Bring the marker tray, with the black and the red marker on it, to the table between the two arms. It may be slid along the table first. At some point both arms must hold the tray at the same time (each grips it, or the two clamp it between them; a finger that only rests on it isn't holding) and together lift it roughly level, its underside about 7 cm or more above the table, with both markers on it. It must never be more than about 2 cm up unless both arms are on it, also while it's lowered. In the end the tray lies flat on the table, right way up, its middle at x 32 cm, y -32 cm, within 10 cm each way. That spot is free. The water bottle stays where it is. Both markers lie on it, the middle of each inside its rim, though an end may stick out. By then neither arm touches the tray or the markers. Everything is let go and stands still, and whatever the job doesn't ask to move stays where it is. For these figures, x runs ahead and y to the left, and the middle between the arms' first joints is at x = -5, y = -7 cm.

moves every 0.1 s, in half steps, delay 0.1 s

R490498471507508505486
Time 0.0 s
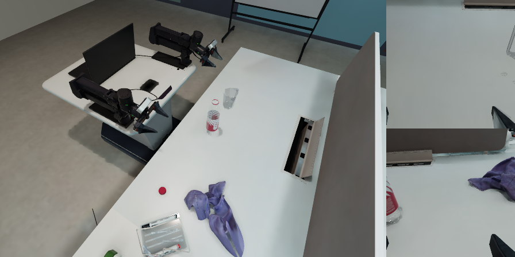C553 R466657377590517459457508410087 L540669505581532452449499414088

R483496441513516511486
R482486436514516508492
R485480437513514506485
R483482434514514508486
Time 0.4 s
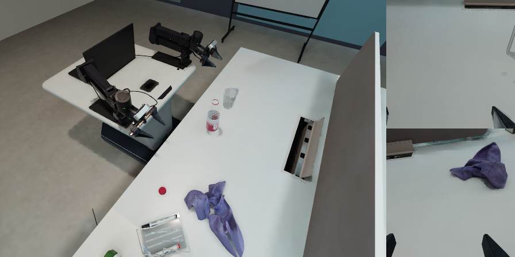C553 R463658366583528452447513416072 L540669505581532452449499414088

R484482435511514507492
R485484437512514509485
R482484432513516511486
R481486435513516511492
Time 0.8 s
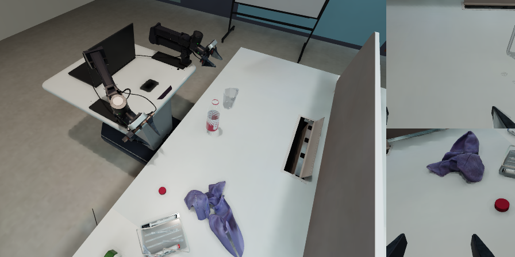C553 R460656353575539447437518425052 L540669505581532452449499414088

R480490436513516511485
R480492436516516512486
R480492440513516511492
R486496464508510507500
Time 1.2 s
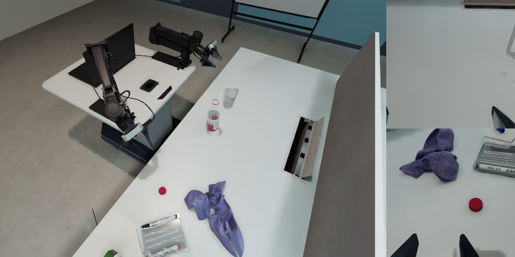C553 R456655340566550444428521434035 L540669505581532452449499414088

R488498470507508508485
R488496467507508508485
R488492467506508506492
R490494474506508506500
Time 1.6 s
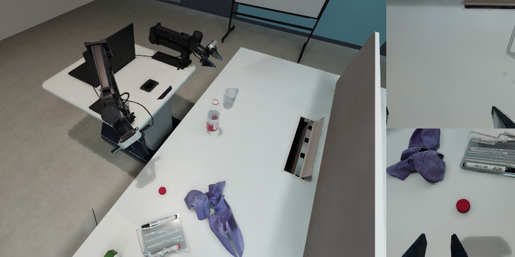C553 R455655335561555443424522439021 L540669505581532452449499414088

R490496478505506504500
R490496483503506505500
R491496484502506503500
R493494483502506503500
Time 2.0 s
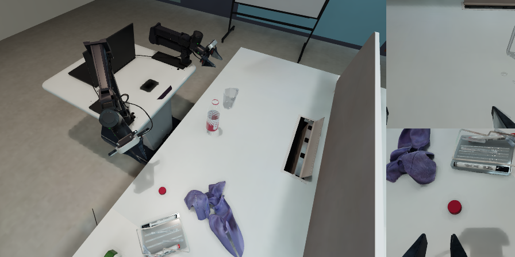C553 R453654330557559443421522443020 L540669505581532452449499414088

R492496482502506503500
R494494485
R495496491
R496496498
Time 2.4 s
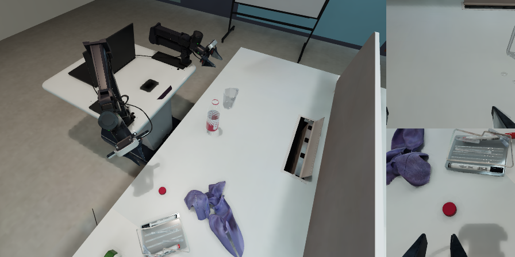C553 R452654328555561443419521445020 L540669505581532452449499414088

R496496498
R496496498
R496496498
R497496499
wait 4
R502508471507504508500
R504516442512506516500
R502524435511508519500
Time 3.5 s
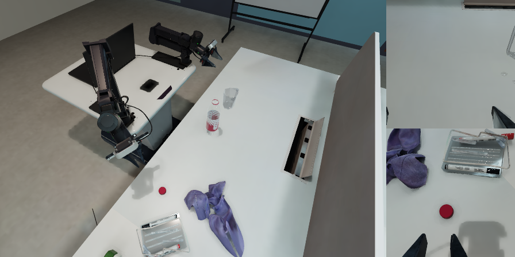C553 R452654324552564443417520447020 L540669505581532452449499414088

R500526436512508521500
R501526433514508520500
R502524435513508518500
R501528437514508520500
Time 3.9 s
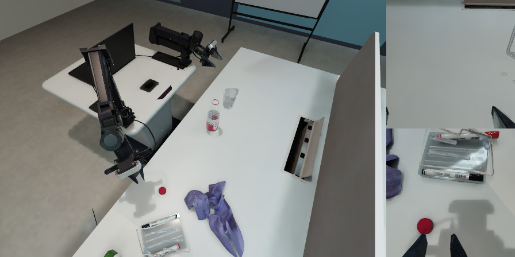C553 R453658310540574446413514453020 L540669505581532452449499414088

R503528436513508523500
R502528439512506521500
R500530440514506520500
R499534438514508520500
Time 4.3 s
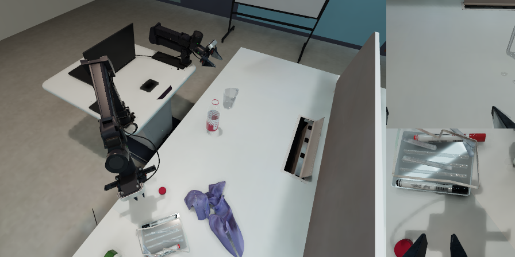C553 R454663296528582450409506458020 L540669505581532452449499414088

R500534443514508520500
R499538445514508520500
R499536445514508520500
R499536450513508518500
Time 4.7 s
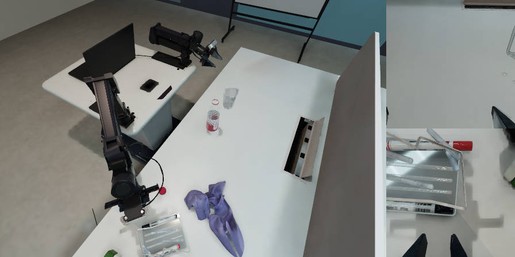C553 R455669283516588454407498463020 L540669505581532452449499414088

R497526474510506513500
R498522480509504511500
R499518478508504509500
R499522478508504509500
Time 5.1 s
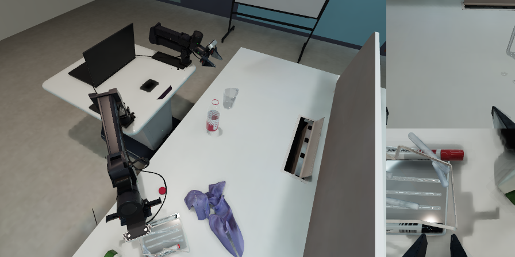C553 R455673276508591458407492465020 L540669505581532452449499414088

R498520485508504509500
R498516488507504508500
R499514489506504506500
R498514492506504506500
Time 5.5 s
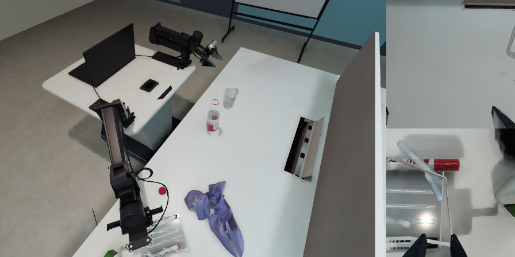C553 R456676271503592461406489466020 L540669505581532452449499414088

R497512495506504506500
R497512495505504504500
R498512497505502504500
R497508499
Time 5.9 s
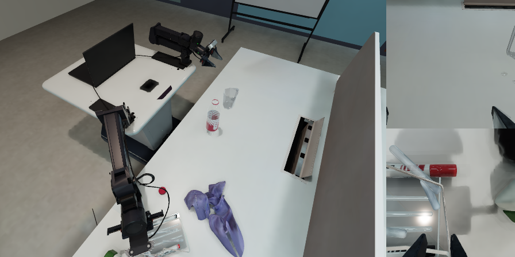C553 R456677269501593463406488467020 L540669505581532452449499414088

R498506504
R498504504
R498504504
R498504504
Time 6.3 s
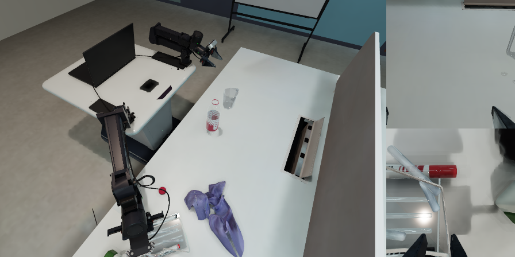C553 R456678268500593463406487467020 L540669505581532452449499414088

R498504504
R499504503
hold
hold
hold
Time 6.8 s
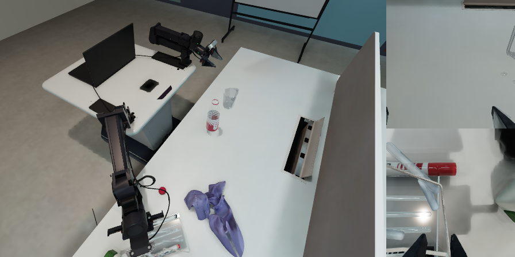C553 R455678269499593464406487468020 L540669505581532452449499414088

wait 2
R501520490500502500500
R502538483499504498500
R502546483
R501532486
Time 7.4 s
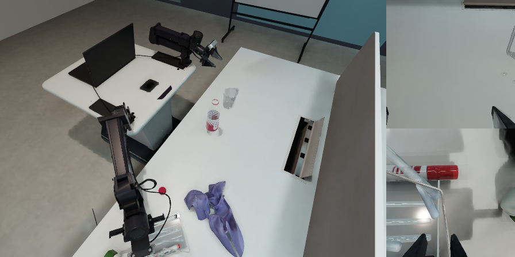C553 R456683267499593464406487469020 L540669505581532452449499414088

R500522488
R498522492
R499522494
R499516494
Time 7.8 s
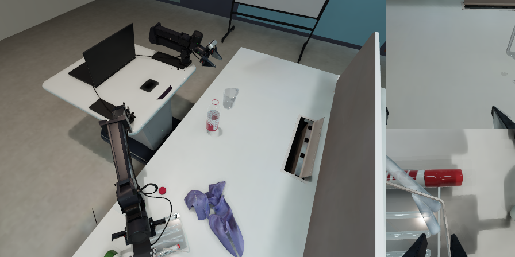C553 R456687266499593464406487469020 L540669505581532452449499414088

R499512494
R498512497
R499514494
R500518496
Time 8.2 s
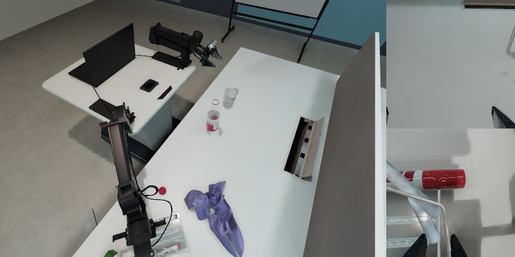C553 R456690266499593464406487469020 L540669505581532452449499414088

R500514496
R498508497
R498504497
R499504498
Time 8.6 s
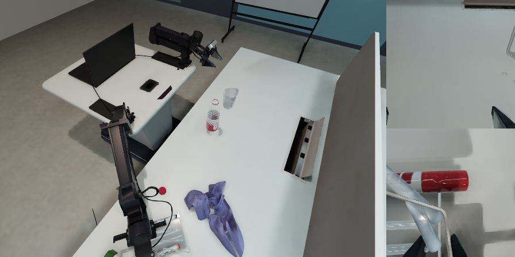C553 R456692265499593464406487469020 L540669505581532452449499414088

R497504499
R497504499
R497504499
R498504501
R499504503503500501495
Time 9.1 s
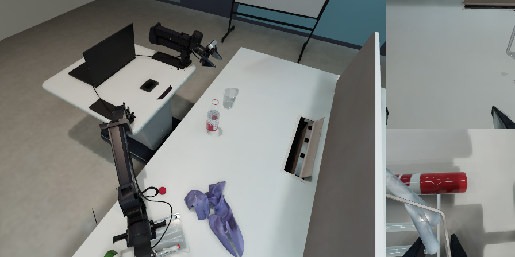C553 R456692265499593463406487470020 L540669505581532452449499414088

R499502503503500501495
R499502503502500499495
R499502503502500499495
R499502503500500500495
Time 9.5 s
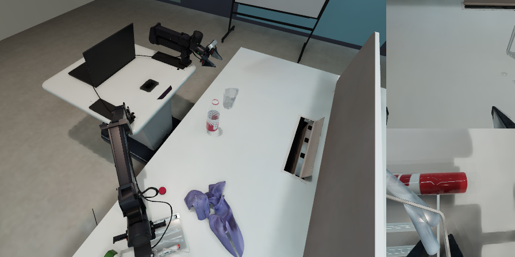C553 R456692265499593463406487469014 L540669505581532452449499414088

R499500503501500502495
R498500501501502502495
R498500501501500502495
hold
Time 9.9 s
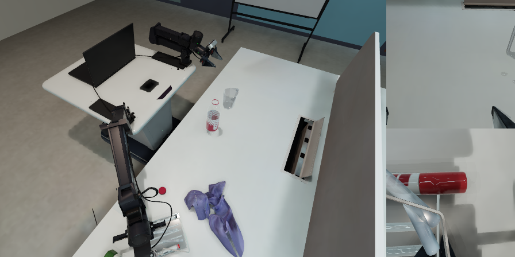C553 R456692265499593464406487470004 L540669505581532452449499414088

hold
hold
R502500499500500500508
hold
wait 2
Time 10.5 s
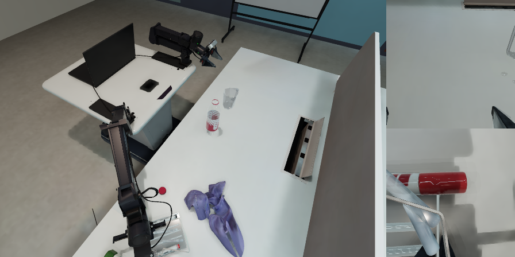C553 R456692265499593464406487470004 L540669505581532452449499414088

R494500501501494502500 L490498478508514502495
R485500502503486505500 L481496458515528505495
R470502503508476509500 L476486445518538504494
R457502506510468513500 L475482440517540502495
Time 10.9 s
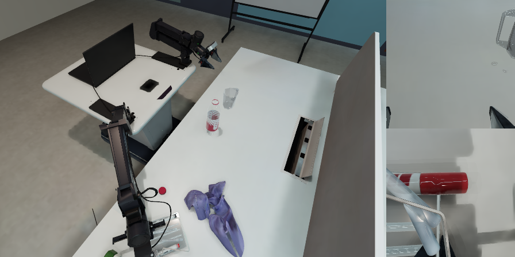C553 R455692265500593464407486465004 L537670500574539446440502420084

R450502510512464516500 L475484440519540501494
R452502513513462518500 L475486443519540501494
R456504516514462517500 L475486443517540502494
R458504519514462517500 L475486443517540502494
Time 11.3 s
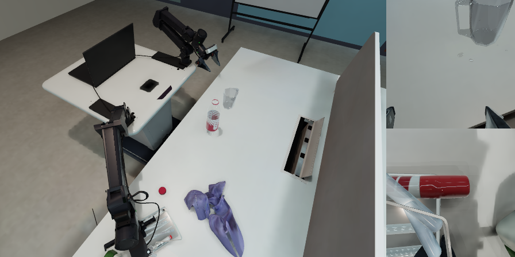C553 R448692265499595469418481446005 L532669490557550435422508438076

R459504521514462517500 L473486444517540502494
R460504523514460517500 L471486445518540504494
R459504530518462515500 L469492446519540505494
R458504535520462514500 L468494447521540504494
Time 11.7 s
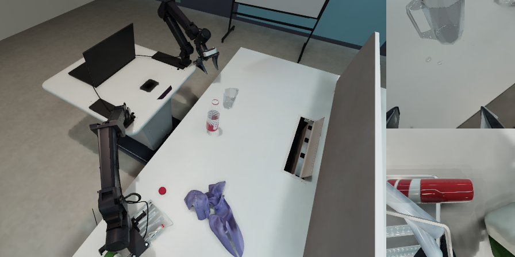C553 R442692267497596474433479429005 L528667481541558429410511457069

R460504548522464515500 L468494447521540504494
R463504556522464515500 L467494450519540505494
R472504569522468510500 L467496450519542505494
R478502575521472509500 L465496451519542505494
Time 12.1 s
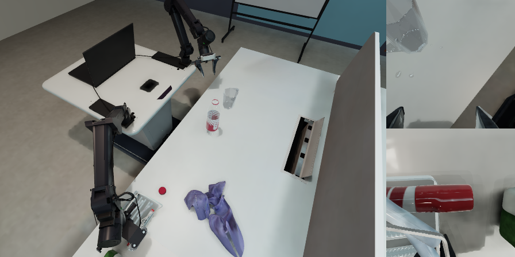C553 R435692275493599484454483413005 L522666470518570431402511485060

R494502579519482505500 L462496450520542507494
R506502579516488505500 L463498452520540507494
R517500582514498501500 L463500455520540507494
R526500582512504498500 L464500456520540507494
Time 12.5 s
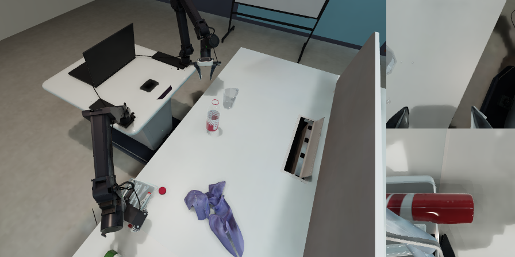C553 R434693289490599494463491407004 L517666460499579439401507511052

R519500554509506495500 L474500474512528505494
R524500551508512493500 L474500474510528501494
R528498562507516492500 L470498464511532496494
R524498551505512493500 L475498473507526496495
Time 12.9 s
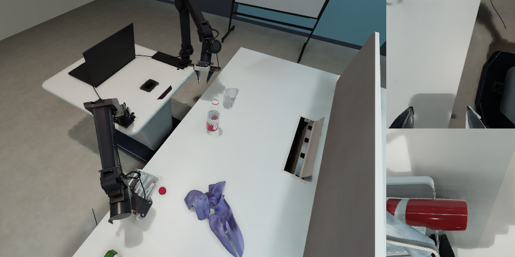C553 R437693300489599500459495409004 L513666453487584447405504530043

R528498549504512491500 L476500474503524489495
R529498555502516492500 L476500465503530480500
R538498571502516492500 L471500450501536474500
R542498570501514490500 L474500450501536474500
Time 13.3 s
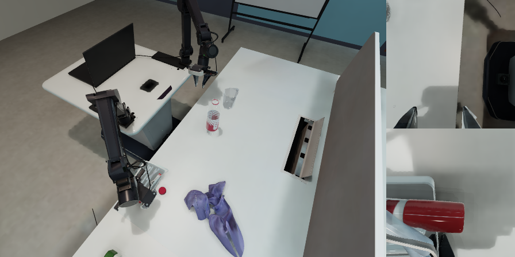C553 R441693311492600503453499412004 L508666445485586452412511547038

R542498566499512489500 L475502452501536474495
R544498562498510492500 L477502451500536472495
R551498561498504492500 L477502451502536471495
R555498561498500492500 L477502451502536471500
